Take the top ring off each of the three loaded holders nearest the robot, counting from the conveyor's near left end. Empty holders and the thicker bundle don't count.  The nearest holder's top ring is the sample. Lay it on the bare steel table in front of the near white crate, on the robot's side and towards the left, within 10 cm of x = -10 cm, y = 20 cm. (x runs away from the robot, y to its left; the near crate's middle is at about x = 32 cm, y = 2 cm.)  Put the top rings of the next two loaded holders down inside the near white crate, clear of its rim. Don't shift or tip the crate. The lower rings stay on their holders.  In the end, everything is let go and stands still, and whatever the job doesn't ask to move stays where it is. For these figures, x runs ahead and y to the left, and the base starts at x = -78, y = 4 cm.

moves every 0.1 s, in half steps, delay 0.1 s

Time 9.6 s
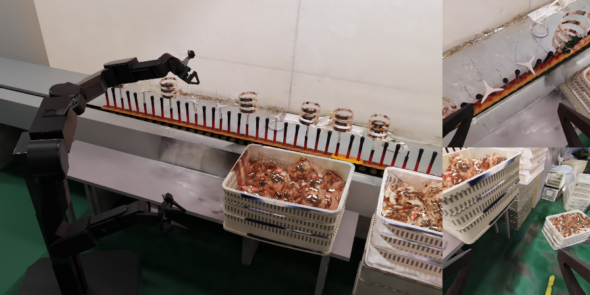C535 R470795538593536512513500401099e355805511 L467732717556572541559500419099e370714715

B519490500
B519490500
B519490499
B519491500
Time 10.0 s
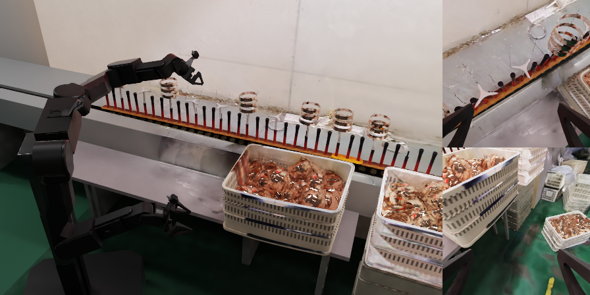C535 R475795536593536512513500401099e360805509 L472732716556572541559500419099e375714713

B518491500
B518491500
B518491500
B518490500
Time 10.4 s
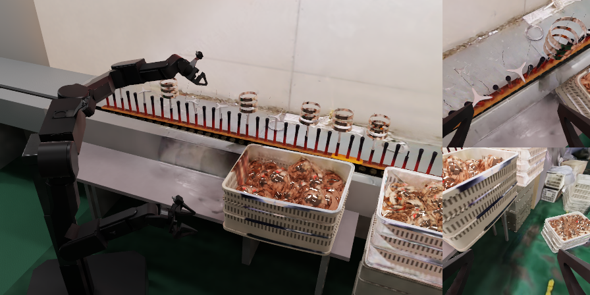C535 R479795535593536512513500401099e365805508 L477732714556572541559500419099e380714712

B519490500
B519490500
B519490500
B519491500
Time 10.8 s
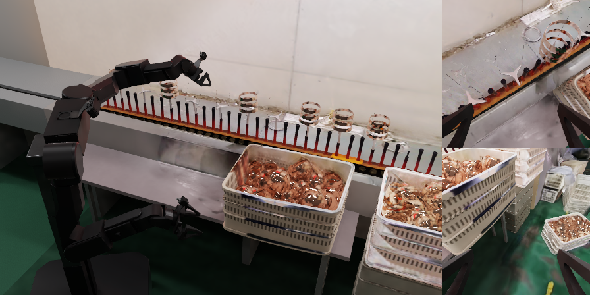C535 R484795533593536512513500401099e370805506 L481732713556572541559500419099e384714710

B519491500
B519491500
B519491500
B518490500
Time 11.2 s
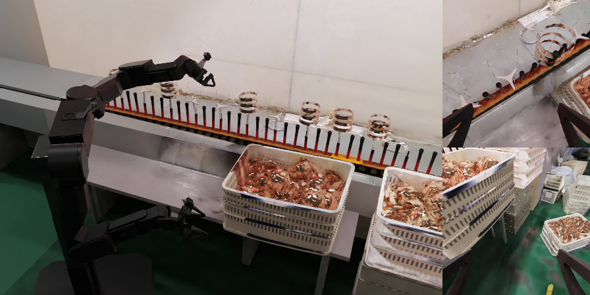C535 R489795532593536512513500401099e374805505 L486732711556572541559500419099e389714709

B518490500
B518490500
B519491500
B519491500
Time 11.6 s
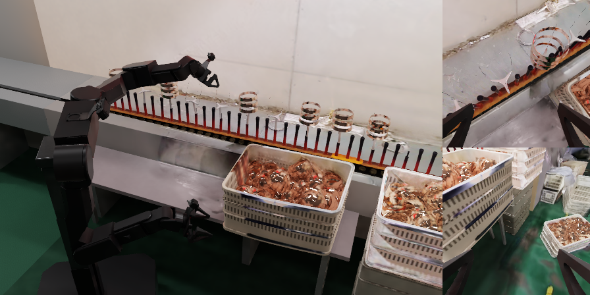C535 R494795530593536512513500401099e379805503 L491732710556572541559500419099e394714707

B519491500
B519490500
B519490500
B519490500
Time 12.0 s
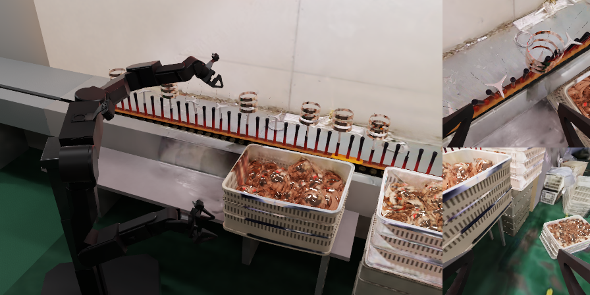C535 R498795528593536512513500401099e384805502 L496732708556572541559500419099e399714706

B519490500
B518491500
B518491500
B518491500
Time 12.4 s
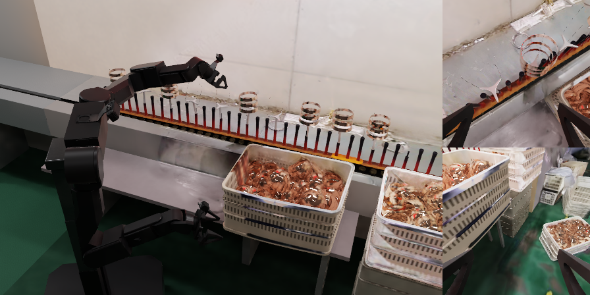C535 R503795527593536512513500401099e389805500 L501732707556572541559500419099e404714704

B518491500
B519490500
B519490500
B519490500
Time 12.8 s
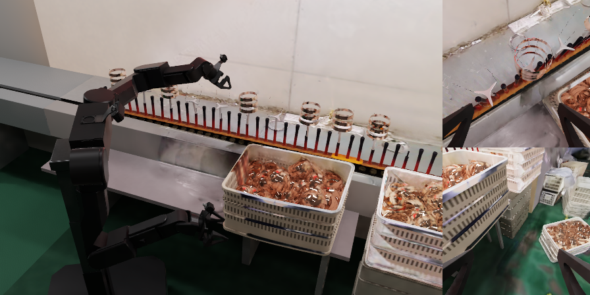C535 R508795525593536512513500401099e393805499 L505732705556572541559500419099e408714702

B519490500
B519491500
B519491500
B519491500
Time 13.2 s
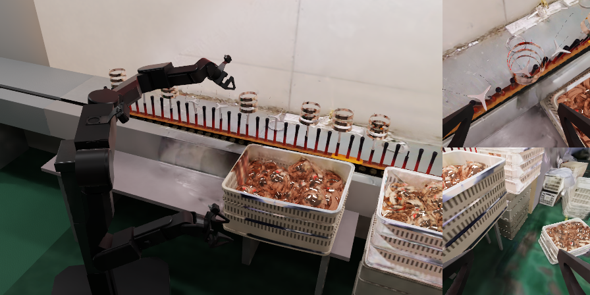C535 R513795524593536512513500401099e398805497 L510732704556572541559500419099e413714701

B518491500
B518490500
B518490500
B519490500
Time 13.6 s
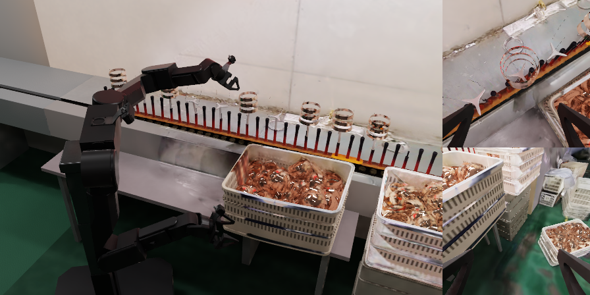C535 R518795522593536512513500401099e403805496 L515732702556572541559500419099e418714699

B519490500
B519491500
B519491500
B519491500
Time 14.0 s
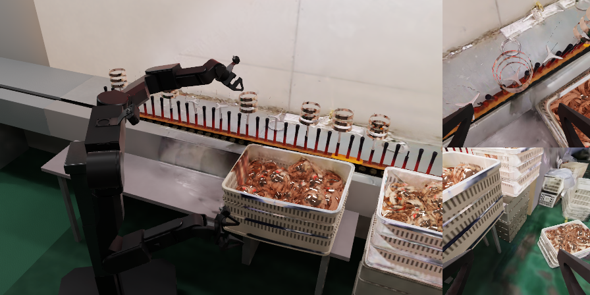C535 R522795521593536512513500401099e408805494 L520732701556572541559500419099e423714698

B519491500
B518490500
B518490500
B518490500
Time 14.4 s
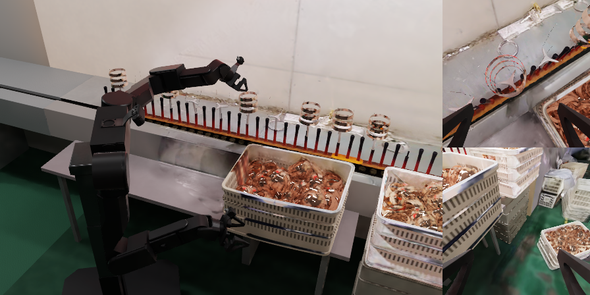C535 R527795519593536512513500401099e413805493 L525732699556572541559500419099e428714696

B519491500
B519491500
B519491500
B514493500
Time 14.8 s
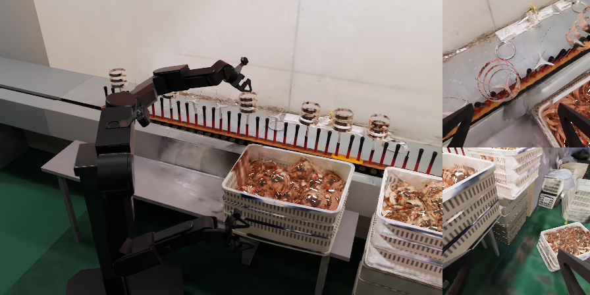C535 R532795518593536512513500401099e417805491 L529732698556572541559500419099e432714695

B510495500
B506497500
hold
hold
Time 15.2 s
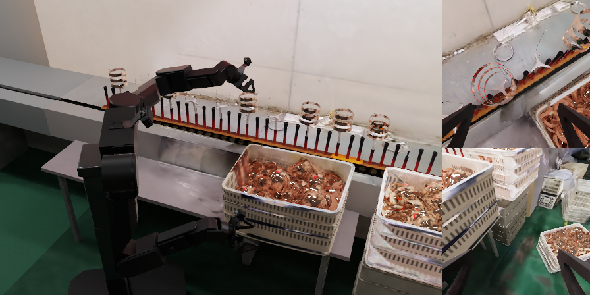C535 R535795517593536512513500401099e420805490 L532732697556572541559500419099e435714694

hold
hold
L514524512495496505468
L527548524490490511468
L528550529490488513481
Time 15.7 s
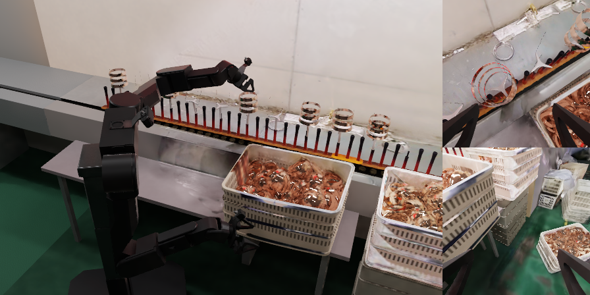C535 R535795517593536512513500401099e420805490 L533734699554573541561499421077e436714694

L531560523490490515467
L530564529487488516470
L526558528490488515481e539498482
L521552523494494509500e527500486
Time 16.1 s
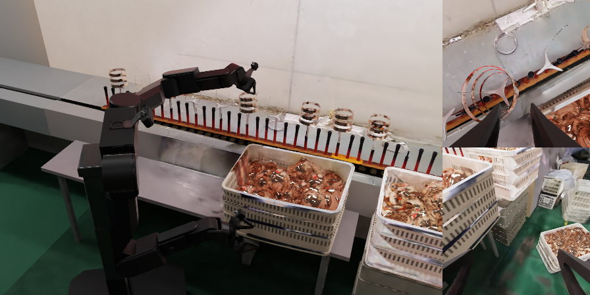C535 R535795517593536512513500401099e421805490 L539744703545581538566499425033e443716691

L518538525
L517524519
L515524510
L510520502
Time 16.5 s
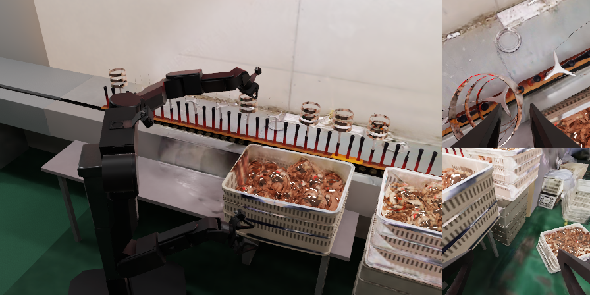C535 R535795517593536512513500401099e421805490 L542751708542582539567501426033e447716689

L506512499
L505504497
L505504497
L505504495
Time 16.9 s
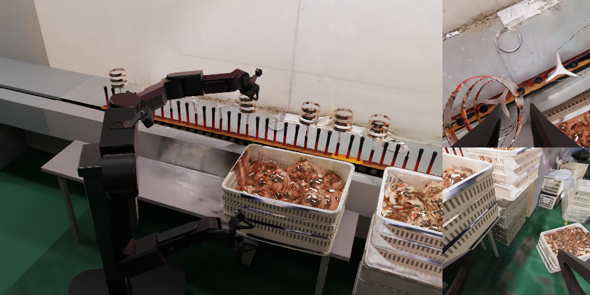C535 R535795517593536512513500401099e421805490 L542752708541582539567501426033e448717689

L505504495
L505502497
hold
hold
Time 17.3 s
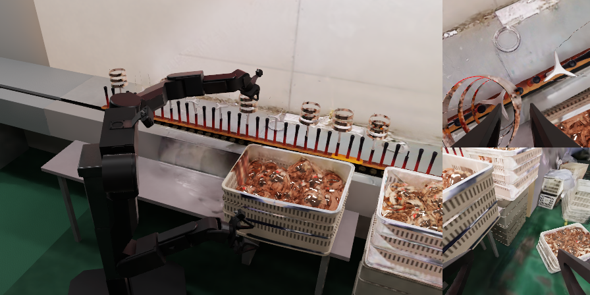C535 R535795517593536512513500401099e421805490 L543753708542583538567500426033e448717688

hold
L500500500500500500467
L500500500500500500467
L500500500500500500481
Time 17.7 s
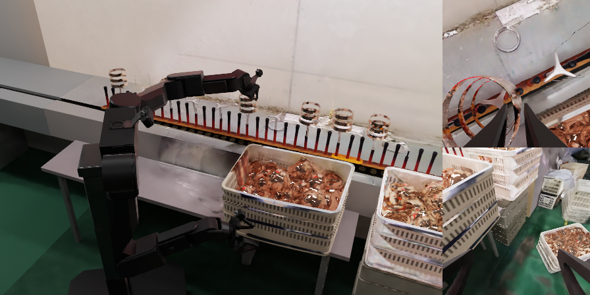C535 R535795517593536512513500401099e421805490 L543753708542583538567500426013e448717688

L500500500500500500495
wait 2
L500494500
L500488500
L500470500
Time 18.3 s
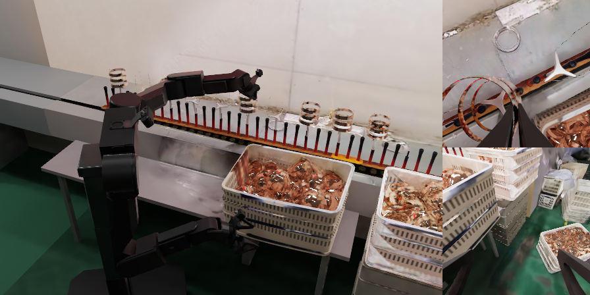C535 R535795517593536512513500401099e421805490 L543753708541583538567500426006e448717688

L500454500
L504430503
L503422507
L501450506
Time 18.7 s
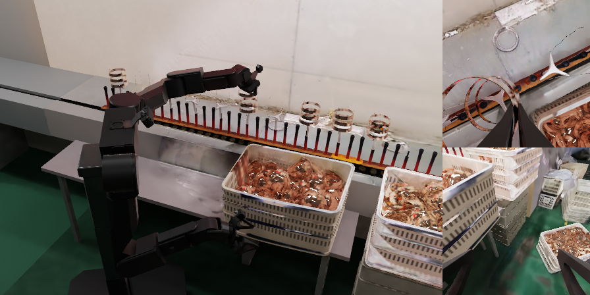C535 R535795517593536512513500401099e421805490 L543745707541584536567499426006e448714688

L501478504
hold
hold
hold
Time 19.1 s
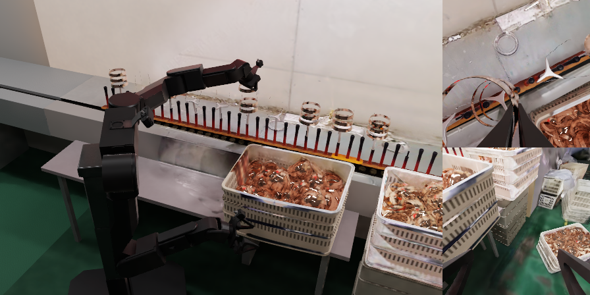C535 R535795517593536512513500401099e421805490 L543741707542583537567498426006e448712688

hold
hold
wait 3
L476498482500506498496
L453500464500514498496
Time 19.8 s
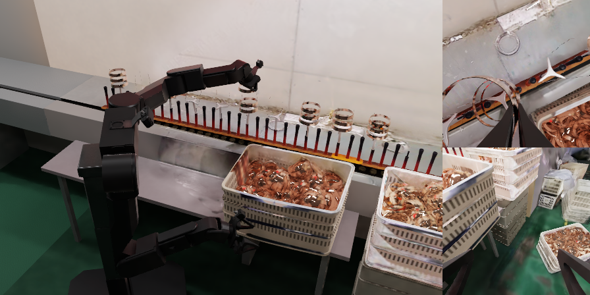C535 R535795517593536512513500401099e420805490 L543741707542583537567500426006e447712689

L435502451500522500496
L428510458500518502496
L432506453500520500496
L435504448498522498496e432488522
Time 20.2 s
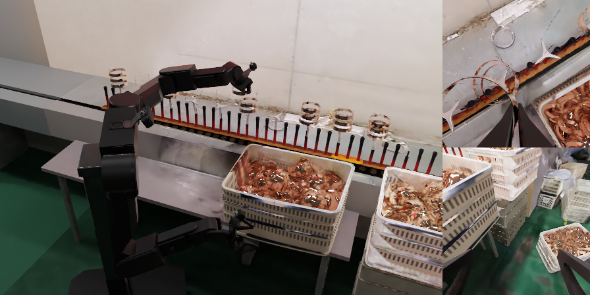C535 R535795516593536511512500401099e420805490 L533741699546582533558501419006e438712693

L433508451500520500496e430486520
L428508457504520501496
L435504452502522498496
L433518449500522500496
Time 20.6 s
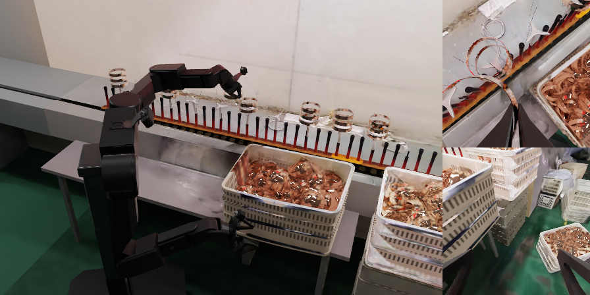C535 R535795516593536511512500401099e420805490 L522742690550582527547501412006e426711696

L435528452500522502496
L435530452500522502496
L440532454500516500496
L442538457500512500496
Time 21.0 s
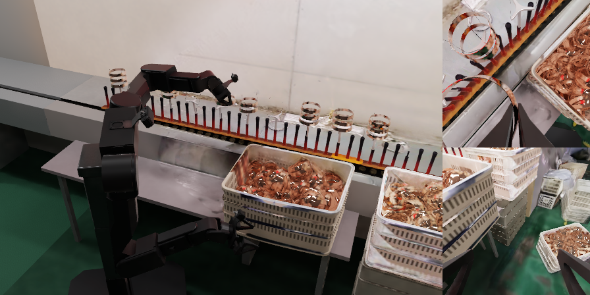C535 R535795516593536511512500401099e420805490 L511747681553582520534501406006e416711698

L444546455500510502496
L446552459500508502496
L449558460500506502496
L449566462499504504496
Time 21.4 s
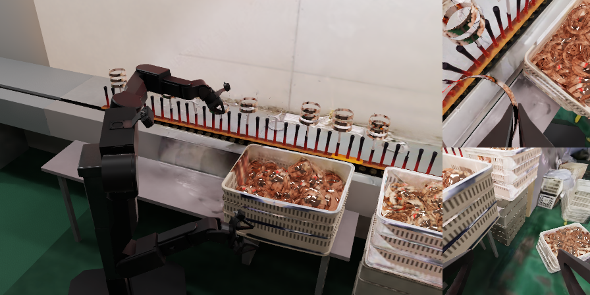C535 R535795516593536511512500401099e420805490 L504755673556581518529501404006e411712699

L455570463499506506496
L456572467499506506496
L460574472497504506496
L458576471497504506496
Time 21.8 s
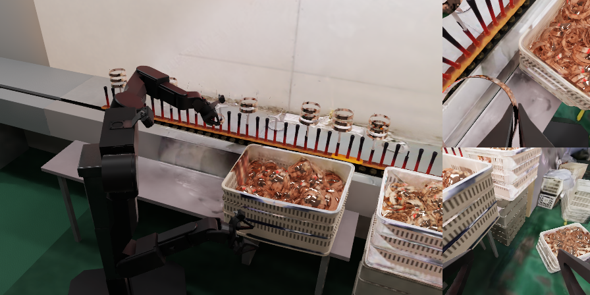C535 R535795516593536511512500401099e420805490 L498768667557580517526501404006e411714699

L462574472499504506496
L462576468499504508496
L465574466497504506496
L468576459497506506496
